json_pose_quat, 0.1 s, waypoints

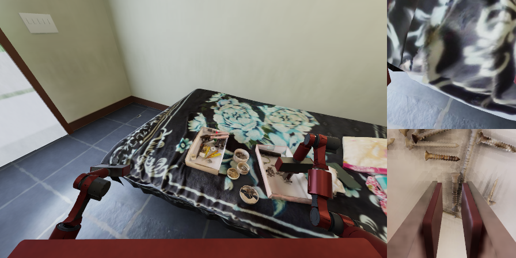R 527 -545 29, -3 -5 -100, -9 -99 5, 14. L 576 421 71, 74 1 -67, -1 -100 -3, 92. Base. Camera 88 2 720, 79 0 -61, 0 -100 0
{"right": {"position": [0.527, -0.545, 0.029], "rotation": [0.024, 0.999, -0.046, -0.014], "gripper": 0.014}, "left": {"position": [0.576, 0.421, 0.071], "rotation": [0.013, -0.913, 0.014, -0.407], "gripper": 0.092}, "base": [0.000, 0.000, 0.000]}

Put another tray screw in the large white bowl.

{"right": {"position": [0.526, -0.545, 0.020], "gripper": 0.012}, "left": {"rotation": [0.014, -0.913, 0.016, -0.407]}}
